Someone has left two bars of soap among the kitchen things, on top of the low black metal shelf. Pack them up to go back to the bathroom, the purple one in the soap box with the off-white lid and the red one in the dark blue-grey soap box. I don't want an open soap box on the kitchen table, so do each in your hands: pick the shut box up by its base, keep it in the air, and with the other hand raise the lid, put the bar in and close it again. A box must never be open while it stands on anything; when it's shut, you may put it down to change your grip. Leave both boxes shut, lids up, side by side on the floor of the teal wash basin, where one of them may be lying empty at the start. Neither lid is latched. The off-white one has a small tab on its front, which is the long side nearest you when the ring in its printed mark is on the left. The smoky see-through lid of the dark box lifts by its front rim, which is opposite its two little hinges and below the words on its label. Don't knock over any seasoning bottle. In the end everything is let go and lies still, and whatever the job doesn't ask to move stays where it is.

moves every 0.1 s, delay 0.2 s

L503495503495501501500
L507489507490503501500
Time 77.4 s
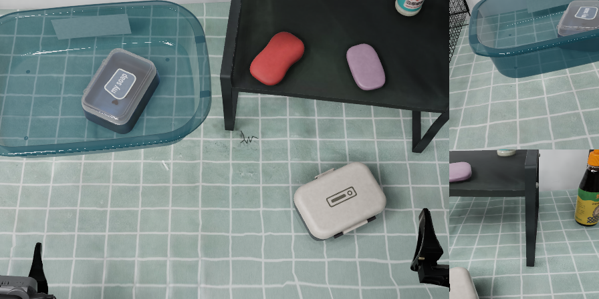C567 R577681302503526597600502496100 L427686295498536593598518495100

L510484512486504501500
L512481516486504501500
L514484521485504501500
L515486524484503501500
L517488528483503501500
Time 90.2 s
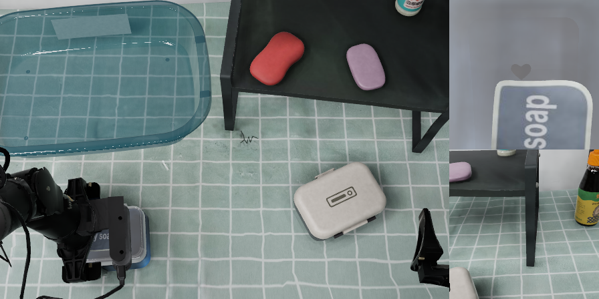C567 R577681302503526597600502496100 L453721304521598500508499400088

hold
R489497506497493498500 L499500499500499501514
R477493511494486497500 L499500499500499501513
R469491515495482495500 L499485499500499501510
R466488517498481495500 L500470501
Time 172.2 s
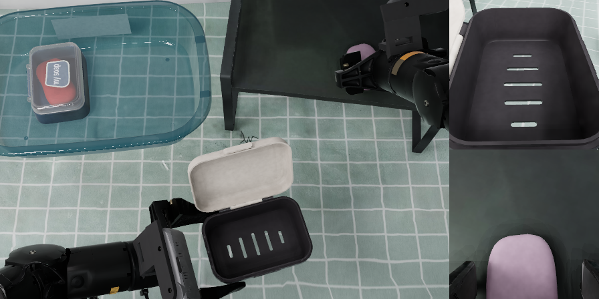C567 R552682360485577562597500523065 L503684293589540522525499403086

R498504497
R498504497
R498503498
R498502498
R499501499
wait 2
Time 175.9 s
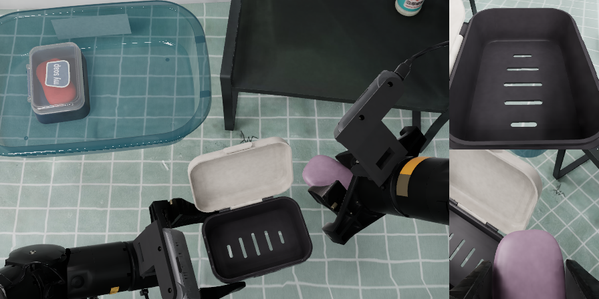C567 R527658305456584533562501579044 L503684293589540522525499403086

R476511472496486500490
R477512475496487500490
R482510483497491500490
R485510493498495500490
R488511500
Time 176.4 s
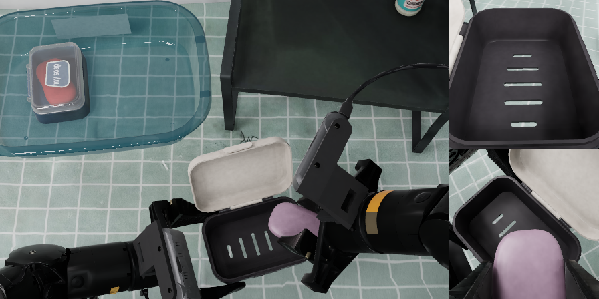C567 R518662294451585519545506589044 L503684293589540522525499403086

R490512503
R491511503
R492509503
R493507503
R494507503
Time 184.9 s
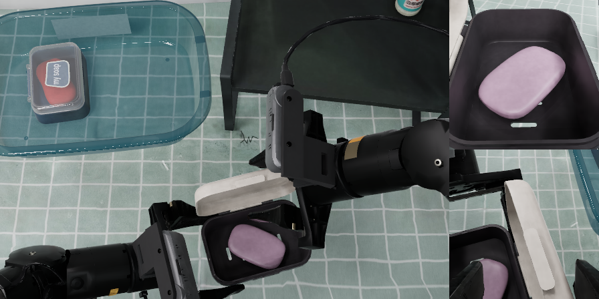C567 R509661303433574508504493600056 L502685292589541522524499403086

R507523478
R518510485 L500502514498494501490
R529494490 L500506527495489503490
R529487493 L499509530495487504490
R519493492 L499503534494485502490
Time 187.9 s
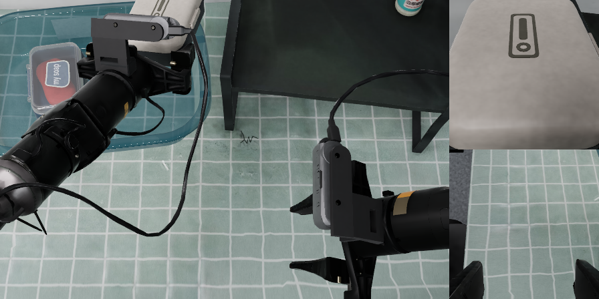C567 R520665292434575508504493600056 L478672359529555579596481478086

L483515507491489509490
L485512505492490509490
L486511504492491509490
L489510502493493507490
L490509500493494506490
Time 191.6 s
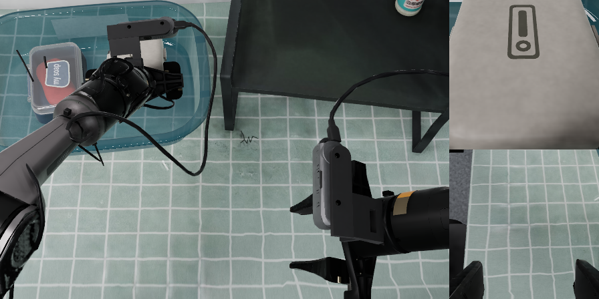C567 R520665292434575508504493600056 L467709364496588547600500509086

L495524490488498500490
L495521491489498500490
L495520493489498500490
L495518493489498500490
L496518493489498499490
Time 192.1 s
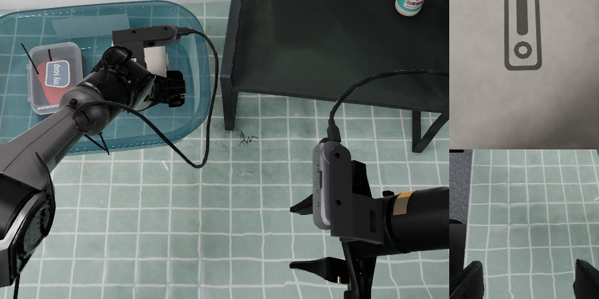C567 R520665292434575508504493600056 L467715362497593537600500509086

L496515494492498499490
L495512494494498500490
L496509495495498500490
L496508496496498500490
L496508496496498500490
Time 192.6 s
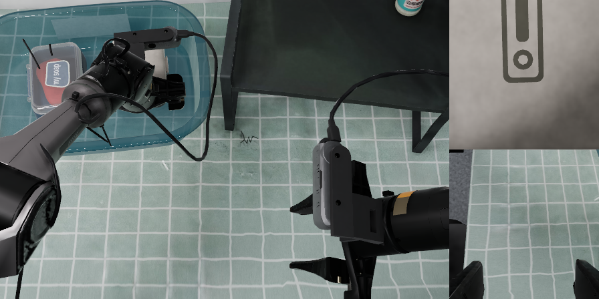C567 R520665292434575508504493600056 L467718361497595530600500509085

L496508496496498500490
L496507496497498500490
L497505497
L498503498
L498502498
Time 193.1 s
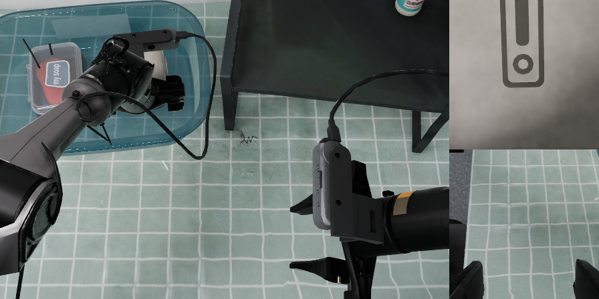C567 R520665292434575508504493600056 L466719361497596528600500510085

L498502498
L498502498
L498502498
L499502499
L499502499
L499501499
L499501499
L499501499
L499501499
L499501499
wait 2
L499501499499500500516
L499501499499500500516
L499501499500500500513
L504497502
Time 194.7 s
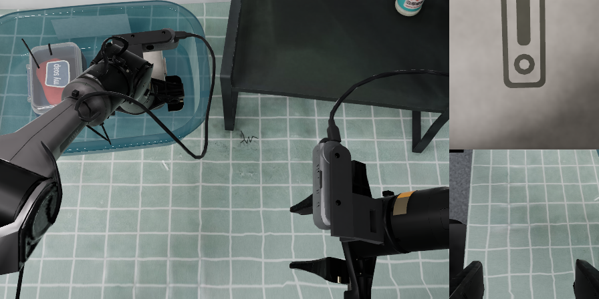C567 R520665292434575508504493600056 L465720360496597526599501512099

L504497502
L504498502
L503476501
L502454501
L503435500
L505421503504502498500
L507421503510502495500
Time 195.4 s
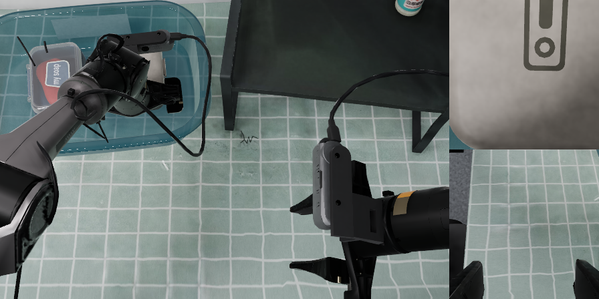C567 R520665292434575508504493600056 L464714357494597522599504512100

L508426500515503493500
L507448501514502494500
L507469503509502496500
L507483506506501497500
L507487506505501497500
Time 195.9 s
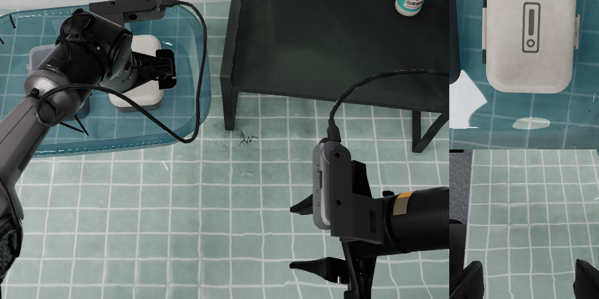C567 R520665292434575508504493600056 L464693356497595530599499511100

L507487506505501497500
L507486507506501497500
L506487506505501498500
L505490505504501498500
L503493503
L502495503
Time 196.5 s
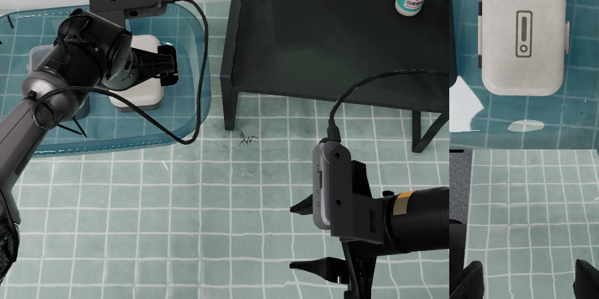C567 R520665292434575508504493600056 L465691357499594534600498510100

L501497502
hold
hold
hold
hold
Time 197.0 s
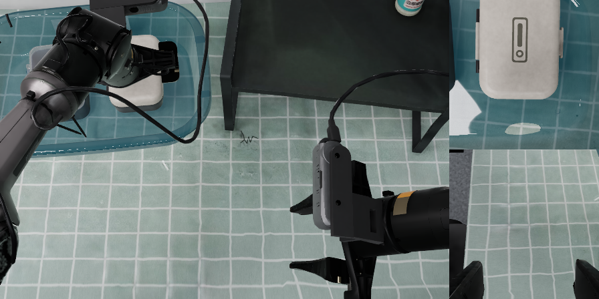C567 R520665292434575508504493600056 L466690358500594535600497509100

hold
hold
hold
hold
hold
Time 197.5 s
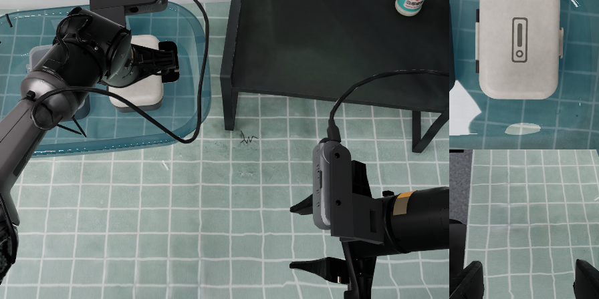C567 R520665292434575508504493600056 L466690358500594535600497509100

hold
hold
hold
hold
hold
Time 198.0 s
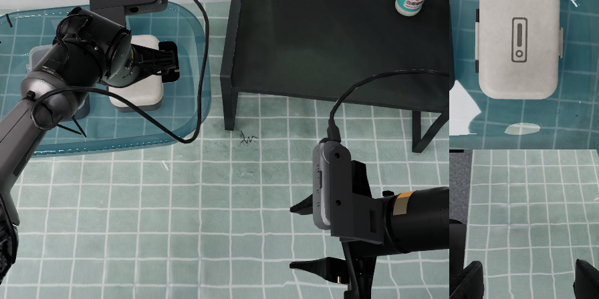C567 R520665292434575508504493600056 L466690358500594535600496509100

done
